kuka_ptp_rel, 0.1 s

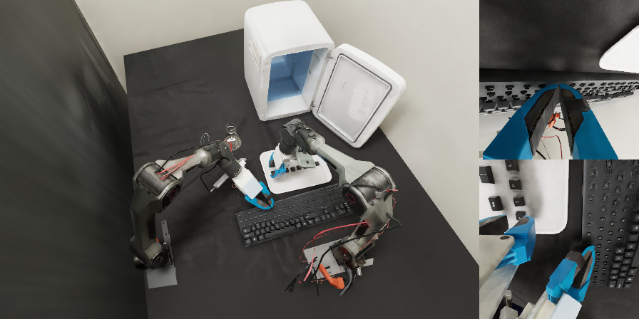R joints 15 102 -78 0 67 -110, 313 -104 41, 3 2 -100, -98 -17 -4, 28. L joints 35 114 -70 -51 61 93, 173 -76 31, -40 -56 -73, 64 -74 22, 0. Camera -135 26 955, 48 0 -88, -2 -100 -2

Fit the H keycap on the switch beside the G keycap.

R: PTP_REL {A1 -0.17, A2 0.13, A3 0.09, A4 0.10, A5 -0.09, A6 -0.16}
R: GRIP(29.1)
